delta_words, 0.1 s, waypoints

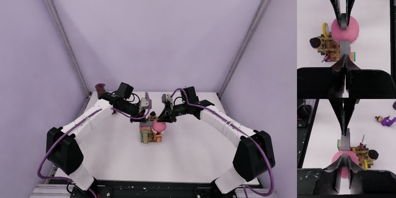R 55 588 430, -94 34 0, 0 -1 100, 11. L -21 600 427, 82 57 -1, -2 0 -100, 0. Camera 825, 0 71 70, 100 1 0

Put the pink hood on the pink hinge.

R left 2 down 2 near 2 tipnear 1 ccw 1 close 11 L left 2 down 1 away 3 ccw 1 tipleft 1
